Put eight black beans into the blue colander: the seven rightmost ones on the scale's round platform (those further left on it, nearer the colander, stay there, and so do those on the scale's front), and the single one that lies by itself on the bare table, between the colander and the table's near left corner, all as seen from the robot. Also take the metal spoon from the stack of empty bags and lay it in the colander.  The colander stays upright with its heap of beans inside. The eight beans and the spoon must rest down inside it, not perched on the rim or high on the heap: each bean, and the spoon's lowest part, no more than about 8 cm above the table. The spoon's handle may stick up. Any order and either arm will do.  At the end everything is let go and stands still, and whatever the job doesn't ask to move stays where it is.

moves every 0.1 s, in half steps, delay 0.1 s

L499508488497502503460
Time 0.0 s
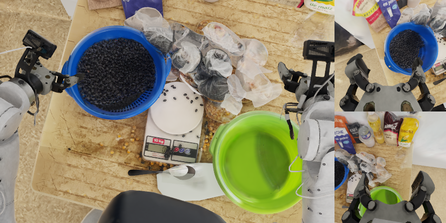C579 R577746328506560580600501492121e580757217 L432773337542560568585499448120e403763219

L497518474495502505460
L493540442488506509460
L491560416481510513460
L486572396476512519460
L486576390474512521460
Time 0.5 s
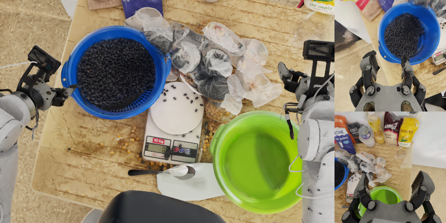C579 R577746328506560580600501492121e580757217 L431783322540571557582501443048e399760210

L487578386474512521472e461466427
L489580383474514519486e457460430
L487578386474514519500
L488576389476512519500
L493562407479510516500
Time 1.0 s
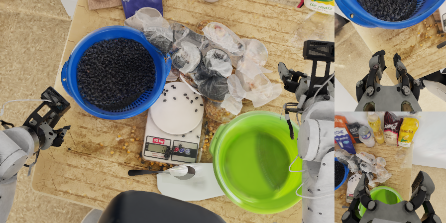C579 R577746328506560580600501492121e580757217 L427802295531588537575501434021e393753196

L496552420482508511500e474468470
L499532449489506507500e471474483
L497522464493506506500
L500510484
L500504494
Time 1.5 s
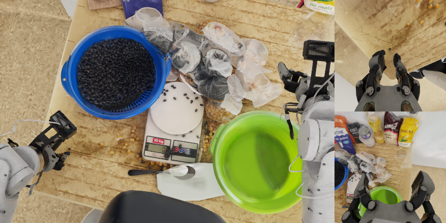C579 R577746328506560580600501492121e580757217 L426810283527592527572500431021e389749190

hold
hold
L502510501
L505520505
L508532508
L511538510
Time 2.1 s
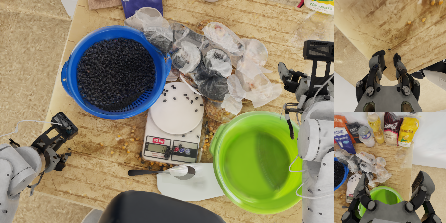C579 R577746328506560580600501492121e580757217 L427813284526593527572500430021e390749191

L510534508
L510526508
L508516506
L505510505
L503504503
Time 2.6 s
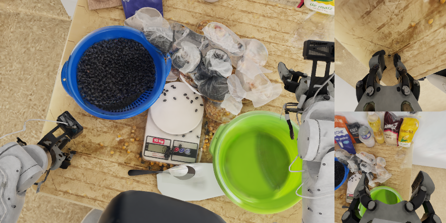C579 R577746328506560580600501492121e580757217 L428819285526593527572500430021e391751193

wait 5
L500502500
L500504500
L500504500
L500504500
L500500500
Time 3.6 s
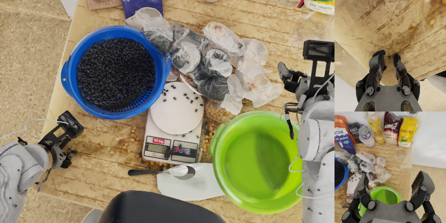C579 R577746328506560580600501492121e580757217 L429820286527592527572500430021e391751193

hold
hold
hold
L500500500500500500479
L500500500500500500479
L500500500500500500489
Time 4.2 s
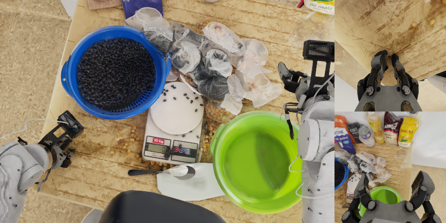C579 R577746328506560580600501492121e580757217 L429820286527592527572500430007e391751193

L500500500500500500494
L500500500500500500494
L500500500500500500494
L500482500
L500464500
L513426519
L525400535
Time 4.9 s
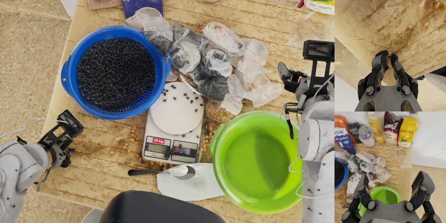C579 R577746328506560580600501492121e580757217 L430814285526593525572498431007e390752198

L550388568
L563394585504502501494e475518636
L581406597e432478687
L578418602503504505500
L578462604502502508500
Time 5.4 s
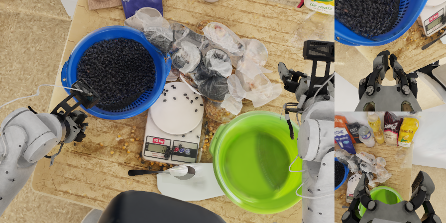C579 R577746328506560580600501492121e580757217 L446790304527593525572498431000e384753222

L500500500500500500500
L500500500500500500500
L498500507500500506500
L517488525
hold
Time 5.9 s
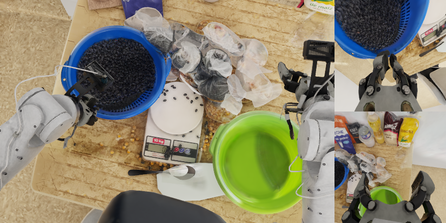C579 R577746328506560580600501492121e580757217 L450789309525593526572499431000e382749237

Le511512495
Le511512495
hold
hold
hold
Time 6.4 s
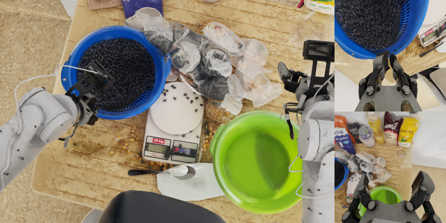C579 R577746328506560580600501492121e580757217 L450789309525593526572500431000e383750236

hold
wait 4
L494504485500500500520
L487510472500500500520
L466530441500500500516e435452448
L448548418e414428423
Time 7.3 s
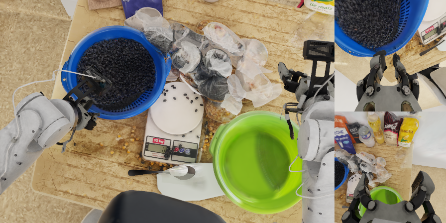C579 R577746328506560580600501492121e580757217 L448791304527592527573499431019e379746230

L427572407
L424582414498502500500
L431580433
L440574451
L458550474
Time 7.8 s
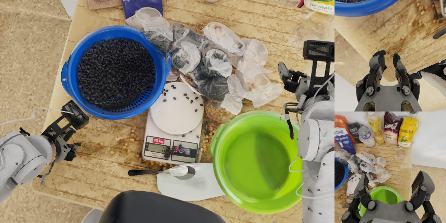C579 R577746328506560580600501492121e580757217 L432809288527592527572500430019e367734212

L473532482
L490514494
L497506497
hold
hold
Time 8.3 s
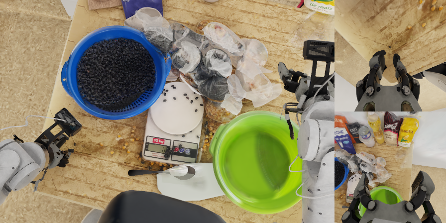C579 R577746328506560580600501492121e580757217 L428813286526593526572500431019e366732210

L510508506
L518518512
L521524517
L520526520
L514520515
L511514510
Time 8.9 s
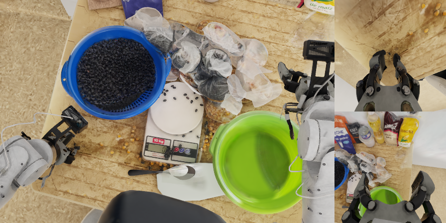C579 R577746328506560580600501492121e580757217 L432818289526593526572499431019e369737212

L505506505
hold
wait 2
L502500501
L502502500
L502504500
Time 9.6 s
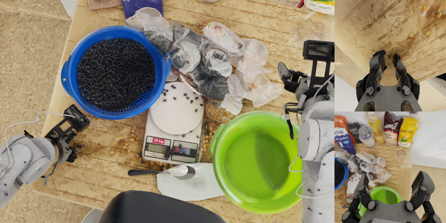C579 R577746328506560580600501492121e580757217 L433819289526593526572499431019e370738213

L500504500
hold
L500504500
L500504500
L500504500
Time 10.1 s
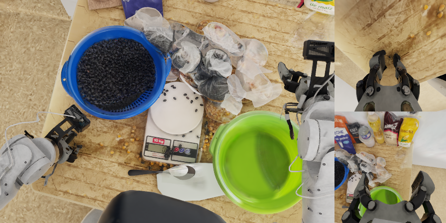C579 R577746328506560580600501492121e580757217 L433820289526593526572499431019e370738213

L500504500
L500500500
hold
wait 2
L500500498500500500480
L499500496500500500480
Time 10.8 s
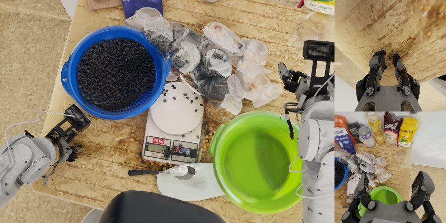C579 R577746328506560580600501492121e580757217 L433820290526593527572499431010e370738213

L499500496500500500490
hold
hold
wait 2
L500484500
L500468500
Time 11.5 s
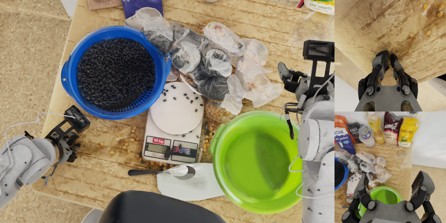C579 R577746328506560580600501492121e580757217 L433819289526593526572499431004e369738214

L509430512
L518400522
L540384550
L552384567
L571400585504502501496
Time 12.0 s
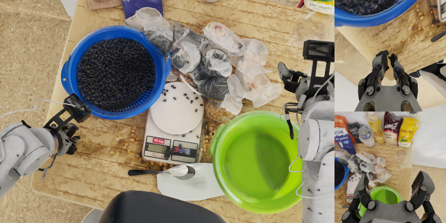C579 R577746328506560580600501492121e580757217 L438797295525593525572499431004e371738223

L582420595e548524638
L592474600502502500496e563524635
L586520604
L583560590
L577574582498500500496e580520572
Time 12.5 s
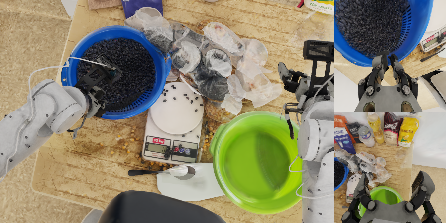C579 R577746328506560580600501492121e580757217 L458794319525593527572501431004e385745248

L561572561e563506560
L546560552
L532540535
L522526521
L511510510
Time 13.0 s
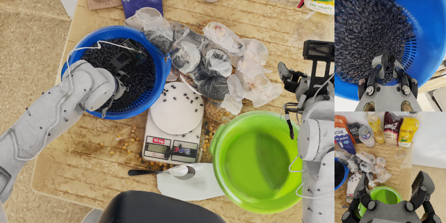C579 R577746328506560580600501492121e580757217 L468807330524594525572500431004e397748258

L505504503e501492512
Le499492511
hold
hold
hold
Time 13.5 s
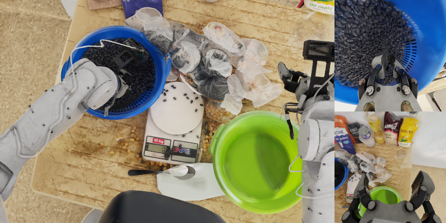C579 R577746328506560580600501492121e580757217 L469808331524594525572500431004e398748260

hold
hold
L500500500498500500518
L500500500498500500518
L502500500500500500514
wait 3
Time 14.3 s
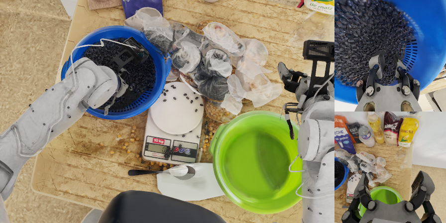C579 R577746328506560580600501492121e580757217 L469808331524594525572500431020e399747261

hold
L509488494
L516476492
L539444484500504500500
L554416478
L583406469e524474544
L595414461e534468551
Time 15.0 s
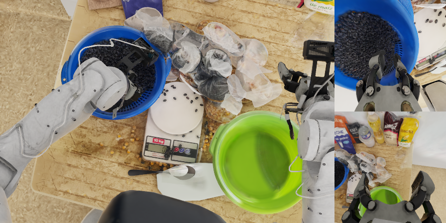C579 R577746328506560580600501492121e580757217 L479794325524594524573499431020e403747264

L607452452502506500500
L619484447502506500500
L610532445
L597558452e562504509
L569570462498502500500e543500508
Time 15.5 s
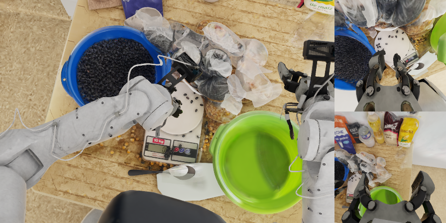C579 R577746328506560580600501492121e580757217 L506794313525594524571499430020e417746270

L549562475
L530542486
L520528489
L507514496e504494507
L500506500e498490509
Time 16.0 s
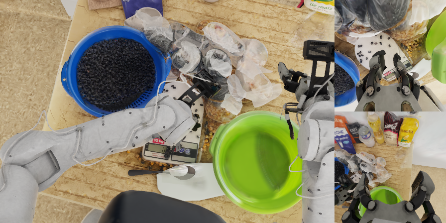C579 R577746328506560580600501492121e580757217 L515804308525594523570498429020e424747270

L496500507
L495500505
L497500503
L497500503
hold
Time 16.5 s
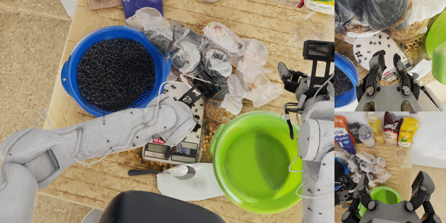C579 R577746328506560580600501492121e580757217 L514804308525594523570499429020e424746271

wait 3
L508510508502502500494
L517518516502502500494
L519526518500500502495
L519528518
L514522513e517492508
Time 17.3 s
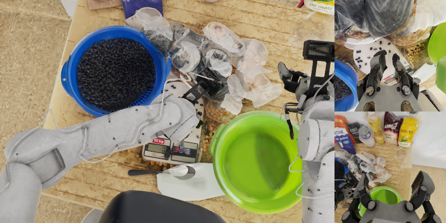C579 R577746328506560580600501492121e580757217 L517808312525594524570500428015e427746271

L506516507e509490510
L501506506
hold
hold
hold
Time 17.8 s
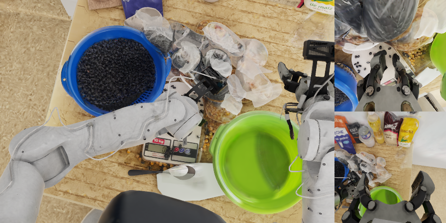C579 R577746328506560580600501492121e580757217 L518810313524594524570500428015e429745272

hold
L501502498
hold
L500504500
L500506500
L500506498
L500504498
L500506498
L500506498
L500500500
hold
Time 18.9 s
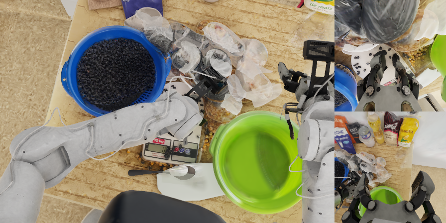C579 R577746328506560580600501492121e580757217 L518810314525594525570500428015e429745272

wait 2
L500502498500500500485
L499502494500500500485
L499500496500500500494
L499500496500500500495
L498502499500500500495
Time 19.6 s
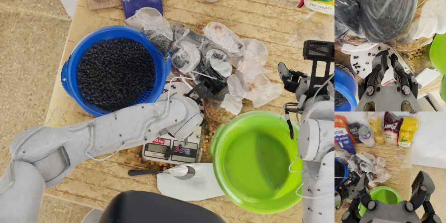C579 R577746328506560580600501492121e580757217 L519810313525594524570500428005e428745272

L498502500500500500495
L490486501
L484470500
L462434512
L440408524
L414404545
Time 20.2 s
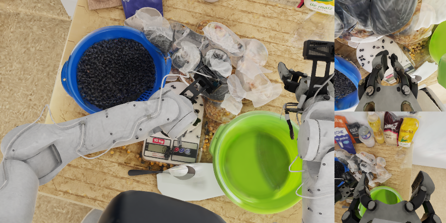C579 R577746328506560580600501492121e580757217 L511800314524594523570500428005e420741274

L400414552e405446522
L383446561e397448510
L377470567
L388530555
L405574547
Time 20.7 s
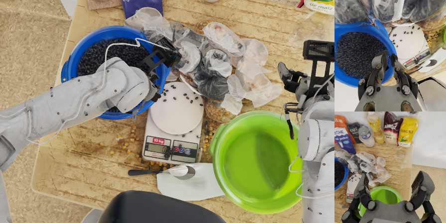C579 R577746328506560580600501492121e580757217 L484790328526593525569501428005e401733275

L424592526
L439582520
L464556513
L473540507
L488518503
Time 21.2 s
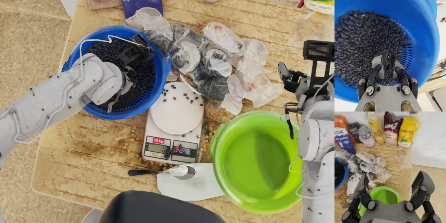C579 R577746328506560580600501492121e580757217 L472807333525594524570500428005e394735270

L494508500
hold
hold
L498502500500500500514
L498500500500500500513
L498500500500500500511
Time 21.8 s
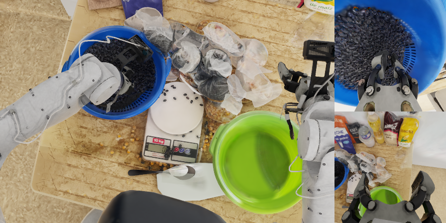C579 R577746328506560580600501492121e580757217 L471808333525594524570500428016e394735270

hold
hold
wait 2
L507488494
L513476486
L530446472
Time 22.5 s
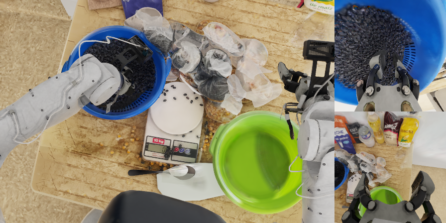C579 R577746328506560580600501492121e580757217 L472806331524594524570500428017e394735271

L542420462
L565408455
L575410448
L602444447
L617480449
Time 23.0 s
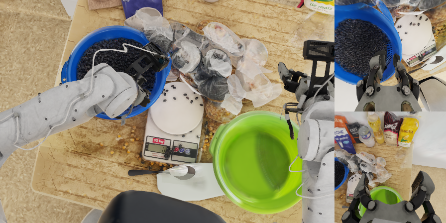C579 R577746328506560580600501492121e580757217 L487789320524594525571500429017e400734274

L612530461e586510528
L597558483e583512518
L567566497
L554558501
L533542500
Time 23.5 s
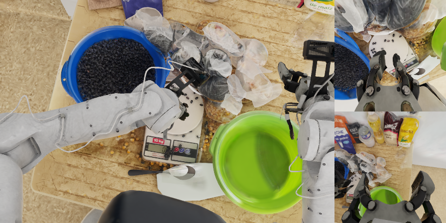C579 R577746328506560580600501492121e580757217 L509801315525594524570500428017e417737277

L520528497
L510512499
L504506499
hold
hold
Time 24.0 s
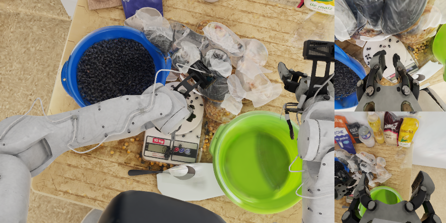C579 R577746328506560580600501492121e580757217 L511804315525594524570500428017e421739277

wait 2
L507506504500500500493
L511512510500500500493
L516520513500500500495
L517526516
L514524513
L509522510
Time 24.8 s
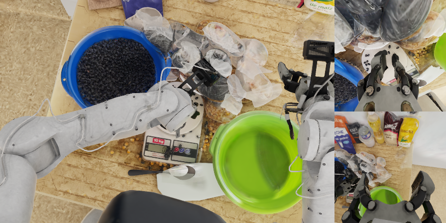C579 R577746328506560580600501492121e580757217 L514808318525594524570500428012e425740276

L507514504
L504510501
L502504500498500500488
L500502500498500500488
L500500500500500500495
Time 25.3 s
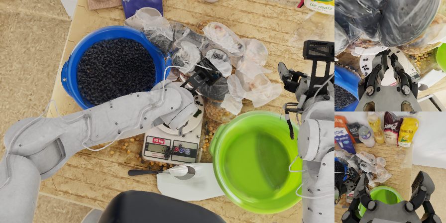C579 R577746328506560580600501492121e580757217 L516810319525594524569500428006e426740276

L498500500500500500495
L498500500500500500495
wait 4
L495484495
L489470490
L471432491
L455402495
L428396518
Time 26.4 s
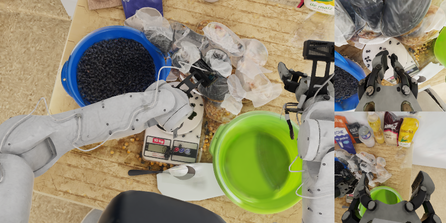C579 R577746328506560580600501492121e580757217 L509800316524594523570500428006e418737277

L408406530
L385446542
L379480543e398464481
L388538537e416482470
L403576531
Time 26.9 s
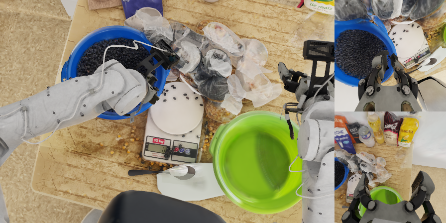C579 R577746328506560580600501492121e580757217 L483790326526593525569500428006e398730276

L427590514
L443582510
L467554506
L476536504
L491516504
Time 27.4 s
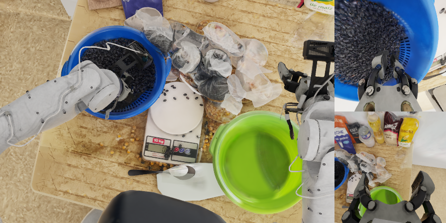C579 R577746328506560580600501492121e580757217 L471807328525594524569500428006e391731271

L494506501
hold
hold
hold
hold
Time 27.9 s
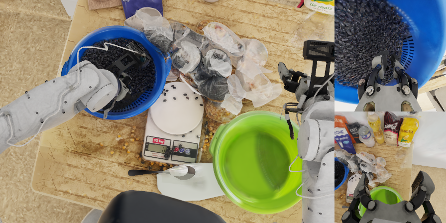C579 R577746328506560580600501492121e580757217 L470808328525594524570500428006e390732270

L502500501500500500530
L502500501500500500530
L502500500500500500523
L500500500500500500505
hold
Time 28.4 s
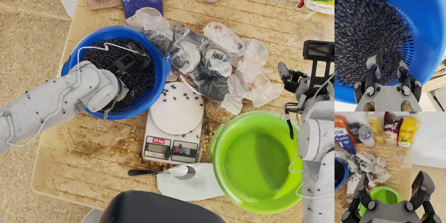C579 R577746328506560580600501492121e580757217 L470808328525594524570500428033e391731271

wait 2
L508486500500502500500
L516474498500504500500
L541438498501510498500
L557412496501514498500
L588404496501518498500
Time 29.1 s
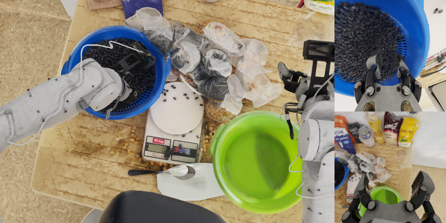C579 R577746328506560580600501492121e580757217 L475799327526594521565500424033e395730274

L606414494501518498500
L626446491501518498500
L631476487502518500500
L620520484500518500500
L604546488500518500500
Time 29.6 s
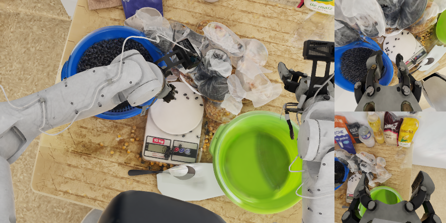C579 R577746328506560580600501492121e580757217 L505788324530594518552499415033e411730281

L552570495500514502500
L518574497500510502500
L494562500499506502500
L497542497
L500518500
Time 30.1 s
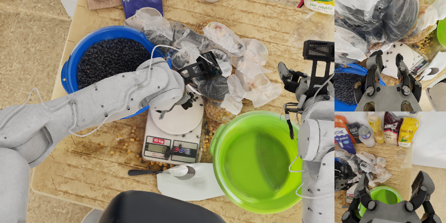C579 R577746328506560580600501492121e580757217 L512802323531594515544500410033e422733281

L500508498
hold
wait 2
L498514499500500500494
L493524498500500500494
L495532495500500500495
